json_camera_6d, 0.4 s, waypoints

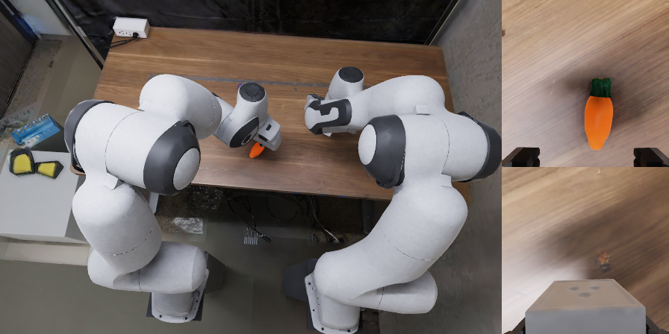R 285 -157 1100, 2 37 93, 86 46 -20, 52. L 7 -101 1049, 1 35 94, 84 51 -20, 66. Camera 1046, 1 -36 -93
{"right": {"position": [0.285, -0.157, 1.100], "rotation": [0.505, -0.805, 0.311, 0.863, 0.464, -0.199], "gripper": 0.052}, "left": {"position": [0.007, -0.101, 1.049], "rotation": [0.546, -0.789, 0.283, 0.838, 0.509, -0.198], "gripper": 0.066}}

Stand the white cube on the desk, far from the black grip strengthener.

{"right": {"position": [0.287, -0.148, 1.091], "rotation": [0.490, -0.812, 0.318, 0.872, 0.457, -0.177], "gripper": 0.011}, "left": {"position": [0.030, -0.100, 1.059], "rotation": [0.642, -0.715, 0.277, 0.766, 0.599, -0.232], "gripper": 0.066}}
